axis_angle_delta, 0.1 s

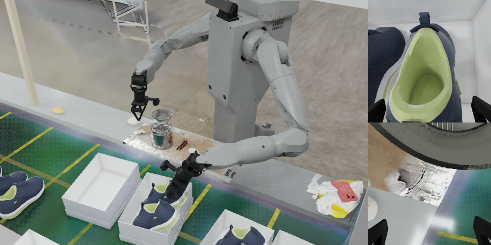R 464 -239 171, 4 2 -100, 68 73 4, 89. L 614 333 159, 29 -41 -87, -81 -59 1, 89. Camera 1258 1398 1351, -45 -69 -56, -84 55 0

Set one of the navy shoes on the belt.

right position: 0.0 0.0 0.0; gripper: 8.9
left position: 0.3 -0.3 -0.5; rotation: 0.04 -1.00 -0.03 0.6
